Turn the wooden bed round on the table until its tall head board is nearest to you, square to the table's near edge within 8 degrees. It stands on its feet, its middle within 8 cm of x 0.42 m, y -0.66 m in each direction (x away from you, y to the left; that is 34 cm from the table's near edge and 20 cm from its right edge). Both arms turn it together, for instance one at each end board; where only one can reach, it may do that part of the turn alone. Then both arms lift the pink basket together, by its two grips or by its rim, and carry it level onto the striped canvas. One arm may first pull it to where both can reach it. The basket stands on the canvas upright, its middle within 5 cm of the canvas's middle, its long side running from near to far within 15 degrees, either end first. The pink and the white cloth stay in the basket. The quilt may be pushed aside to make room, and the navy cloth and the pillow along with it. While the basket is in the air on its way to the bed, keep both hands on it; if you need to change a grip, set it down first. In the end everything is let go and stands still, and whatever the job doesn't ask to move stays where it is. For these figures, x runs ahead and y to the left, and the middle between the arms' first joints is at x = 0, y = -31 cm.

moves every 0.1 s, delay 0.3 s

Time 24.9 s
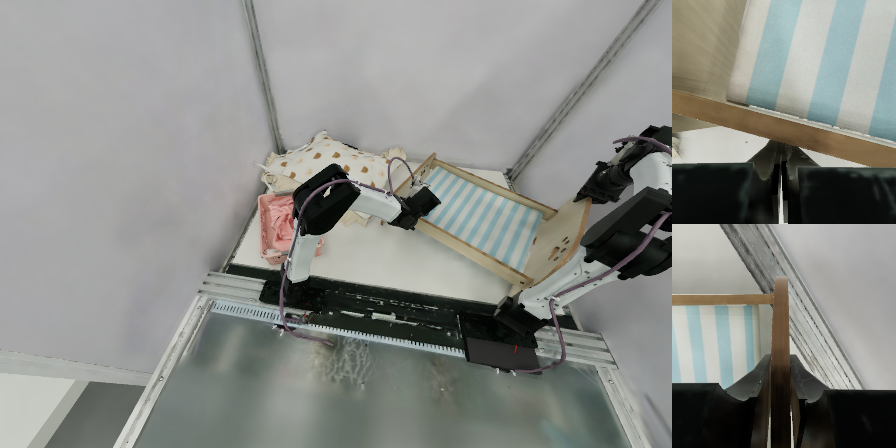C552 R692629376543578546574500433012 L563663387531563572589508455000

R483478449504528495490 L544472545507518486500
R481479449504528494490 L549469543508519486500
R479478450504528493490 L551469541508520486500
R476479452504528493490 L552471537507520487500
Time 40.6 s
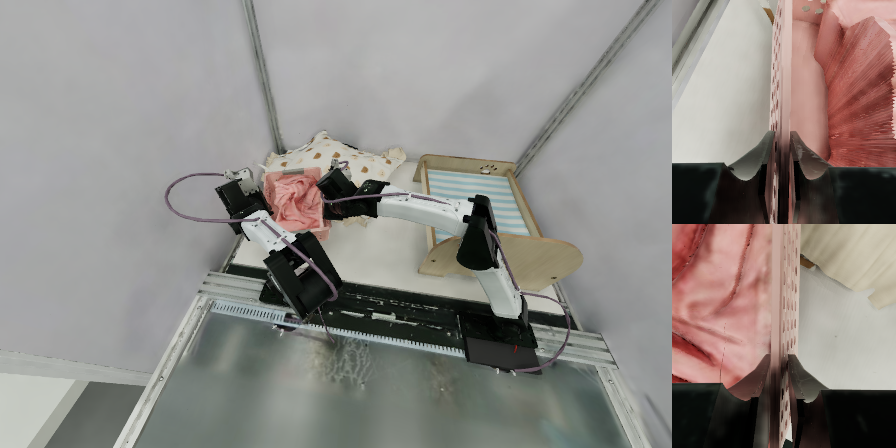C552 R494644378467565568594529518011 L443644387499547588595472516010

R565472497502509499490 L565470505496503496491
R565473499503509499490 L564471506496501497491
R565475500504508500490 L563472507497500497491
R566479504504508500490 L565475511497500498491
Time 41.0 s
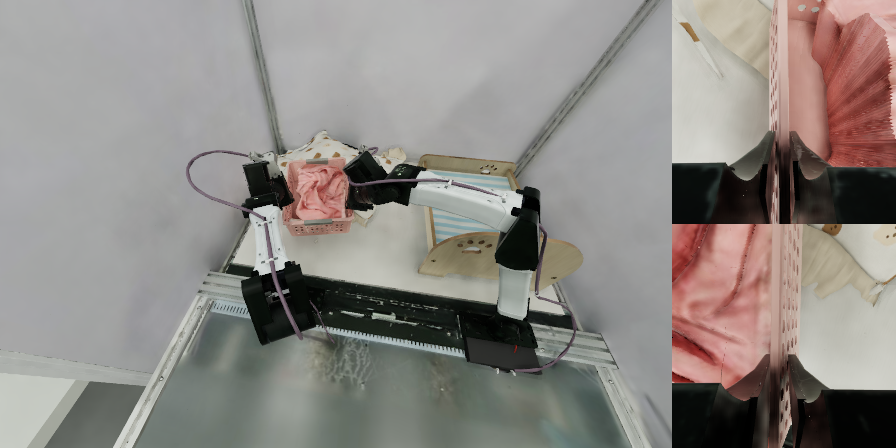C552 R514633378474567569595529508011 L464635391511548587596471503010

R567482508505508500490 L566476514498499498491
R568486511505506500490 L568481517499498499491
R570488515506505499490 L569483520500498499491
R571488519507504498490 L570483523501497498491
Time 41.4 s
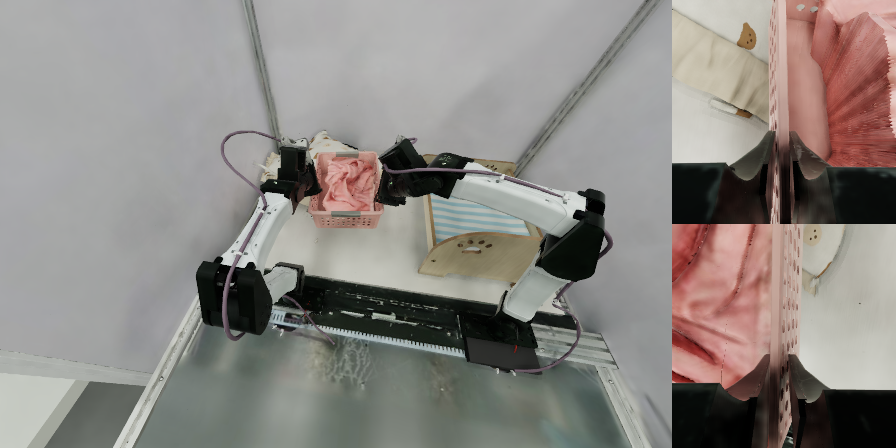C552 R536625375481569570596529498011 L488627394521550584595470493010

R572486522508504498490 L571481526503497498491
R573487521509503498490 L572480525504497498491
R574489520509502497490 L572480523505497498492
R575492517509501497490 L573483517505495498492
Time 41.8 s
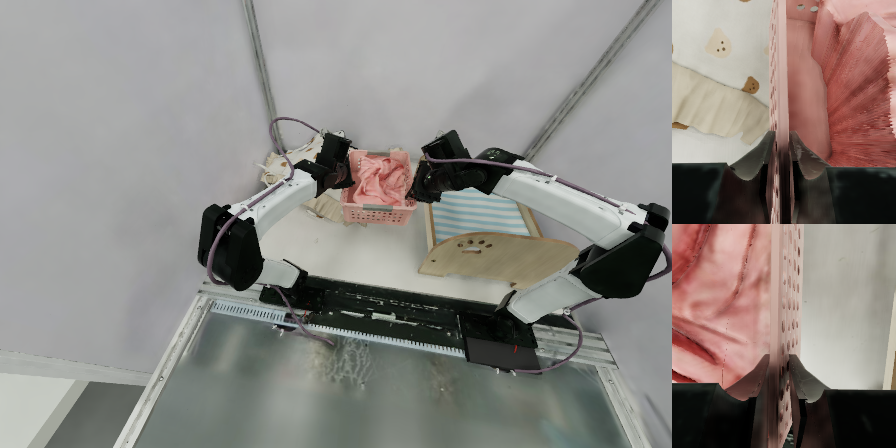C552 R560623376486572569595530488012 L514626399528553580594470486010

R576495515508499496490 L572484513505494499492
R578499512508497496490 L572487507505492499492
R578502510507495496490 L571489503504491500492
R577505508506493496490 L569491500504490500492
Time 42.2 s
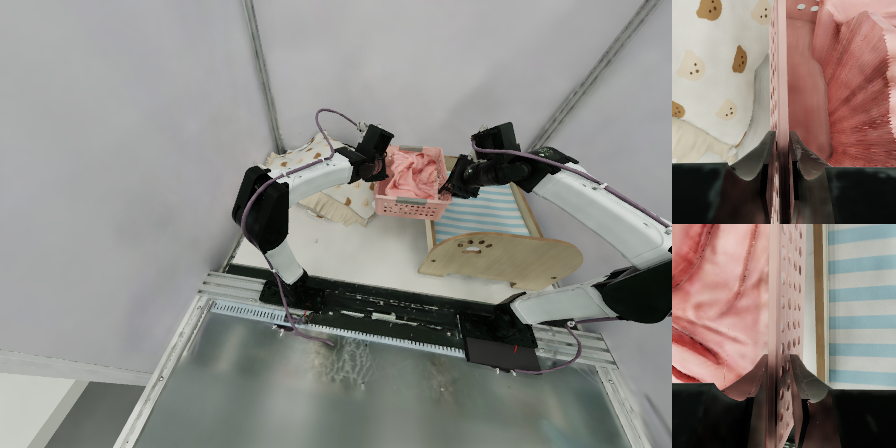C552 R585620378491571570593531480014 L541625403535553577593468480009

R576507508505491496490 L567493498504489501492
R573512507504490496490 L564497497503489501492
R570516505503488496490 L562501495502490502492
R562523504502487497490 L554507495502490503492
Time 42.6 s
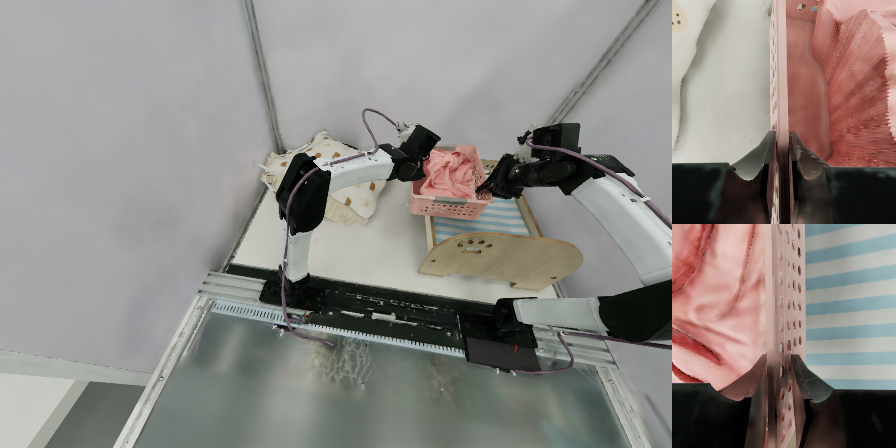C552 R612618377495569572592532476015 L569624403538551578591466478009

R556529505501485498490 L546512494502490503492
R542535507501485498490 L532518495502490503492
R532539507501485499490 L522520496502491503493
R518544507501486500490 L509524497502492504493
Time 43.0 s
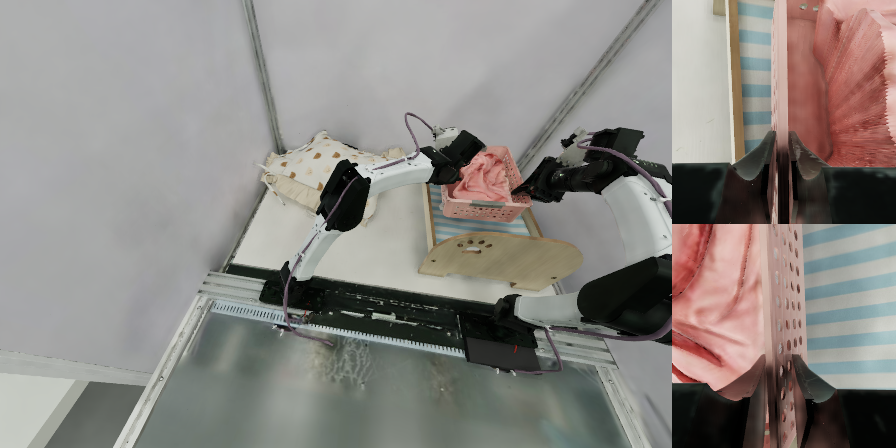C552 R638619375498567574591531473016 L594626401538549578591465478008

R509550507501487501490 L502528498502493505493
R503552507500488502490 L496530498502493504493
R501550508501488501490 L496529499502494503493
R500545508501489500490 L496524500503495502493
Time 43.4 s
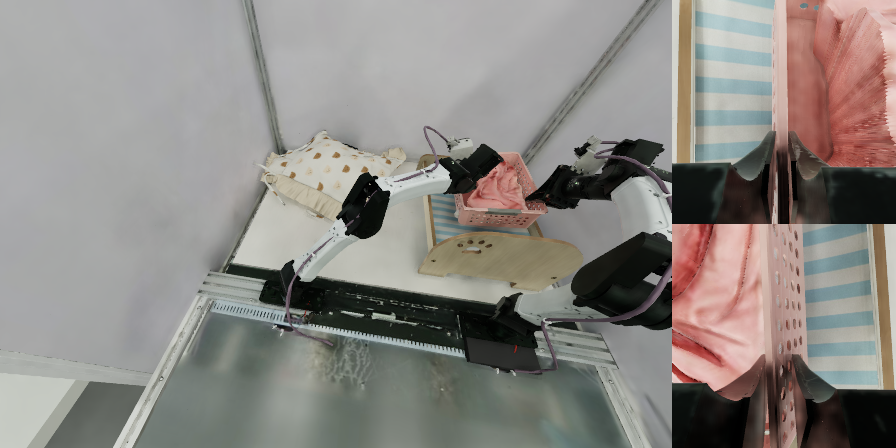C552 R649626374498567574592530476016 L605634400537549579591464480008

R499541507501490501490 L495517500503495501494
R498535506502490501490 L495512501504495501494
R498533506501491501490 L494508500504495501494
R496533503499491502490 L492507499502496503494
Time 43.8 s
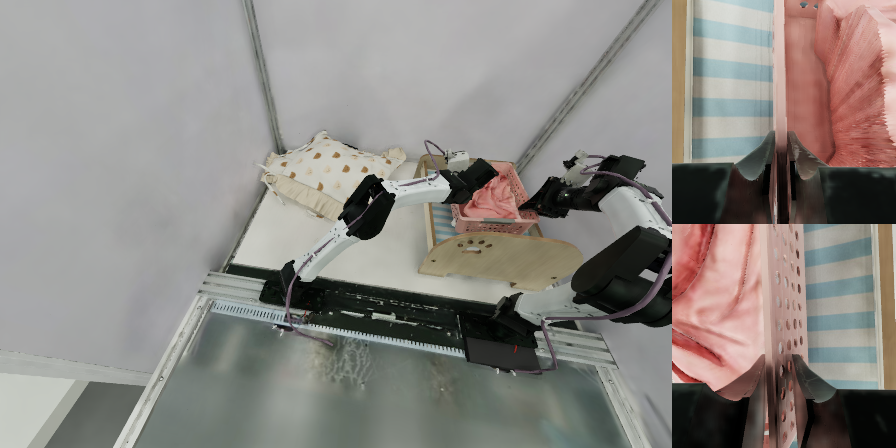C552 R650635374496568573593530478017 L606644399535551579592465481007

R495533500498492503490 L491507497501497504494
R494533498496492504490 L490506496500497505494
R494532498496492504490 L490505496500498505494
R493532497495493504520 L490505495500498505530
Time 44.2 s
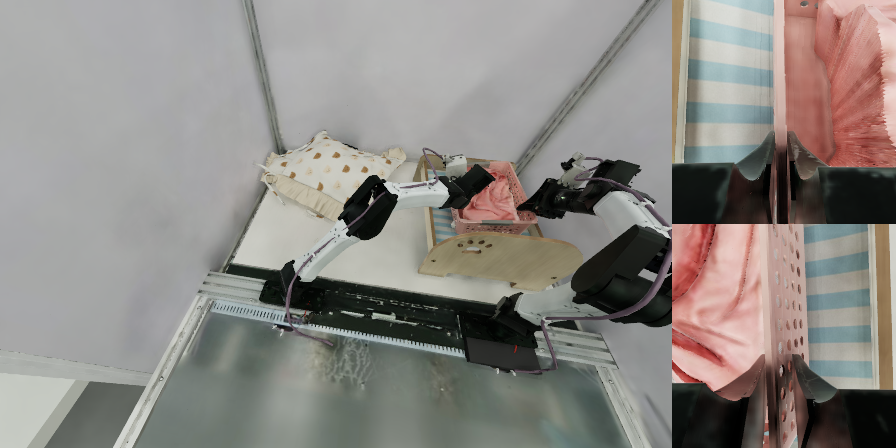C552 R651637376496565576594528481017 L607646400535547581591463482007

R493532497495493504520 L490505495500498505530
R493532496495493504518 L489504495500498506526
R491538490490492502500 L489500497502498507500
R492537487488494500500 L488499499502498508500
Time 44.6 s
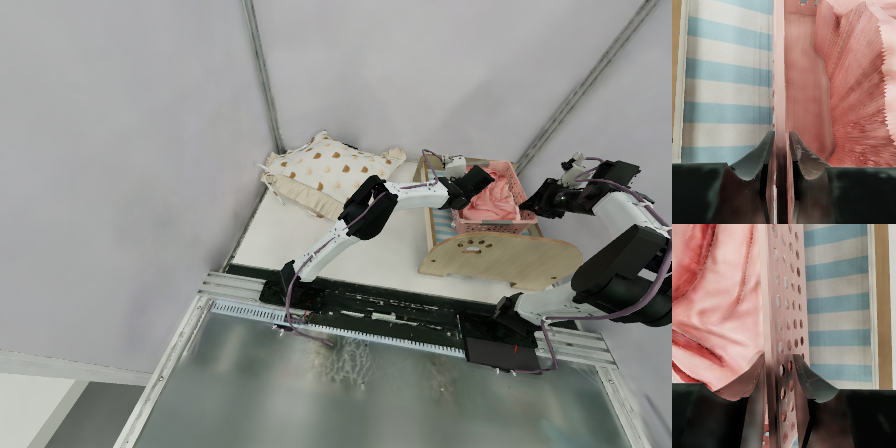C552 R652636378496562578594529481026 L607647400535547581591461483022

R500500500500500500500 L500500500500500500500
R500500500500500500500
R501495500
R503499498499500496500
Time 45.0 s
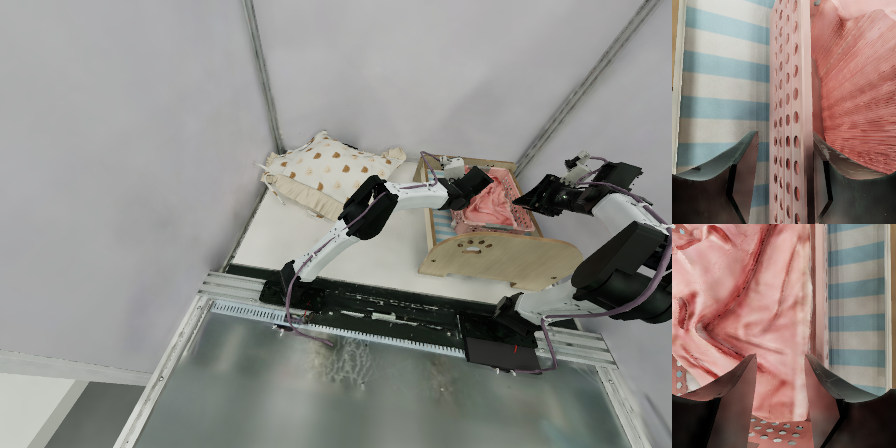C552 R651636380489556582592537487036 L607648400536548580590459484036

R505503495497501495500
R506504494496501493500
R507505494496501493500
R507505494496501493500
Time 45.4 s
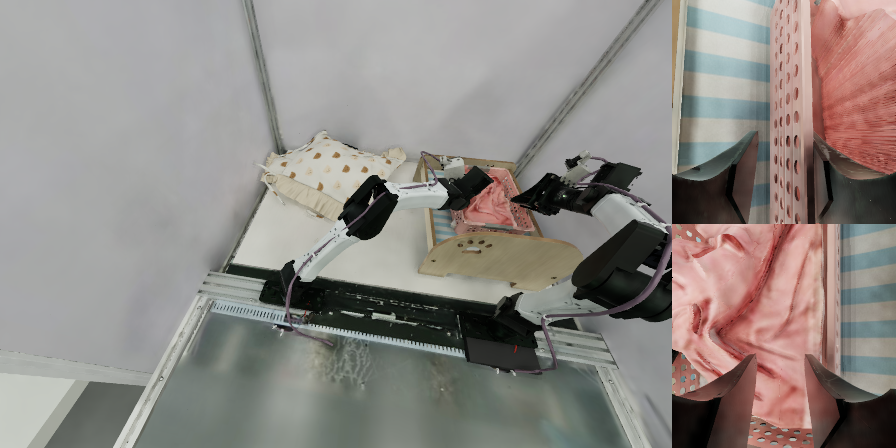C552 R649634382486553584590542489036 L607648400535548580590460484036

R507505494496501493500
R506505494496501493500
R505504494497501494500
R503502496498500496500
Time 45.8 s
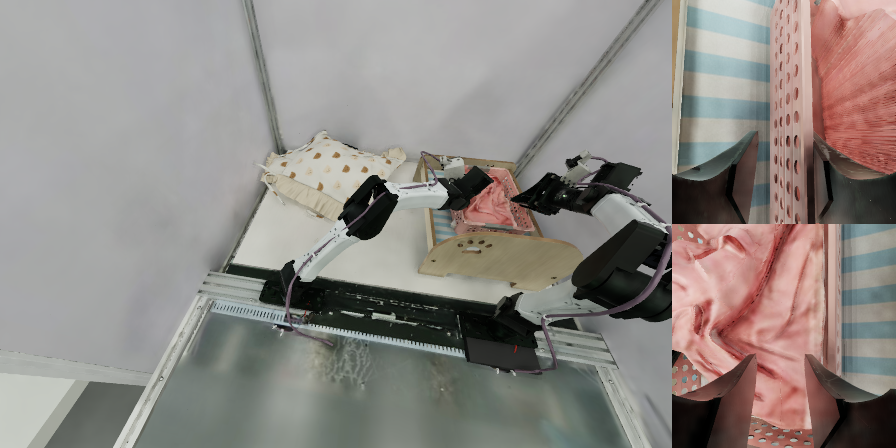C552 R649634382486553584590542489036 L607648400535548580590460484036

R502500498
hold
hold
hold
